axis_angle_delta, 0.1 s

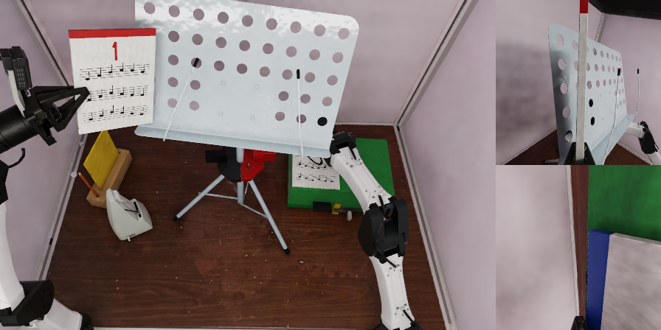R 600 -229 145, 70 -5 -71, -71 3 -71, 0. L 322 272 627, 57 -82 8, -81 -55 21, 5. Camera -123 -12 1113, 53 0 -85, 1 -100 1

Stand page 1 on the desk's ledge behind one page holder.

right position: 0.2 0.1 -1.1; rotation: 0.37 -0.93 0.10 1.5
left position: -1.0 -0.5 0.3; rotation: 0.23 -0.31 -0.92 2.2; gripper: 0.0
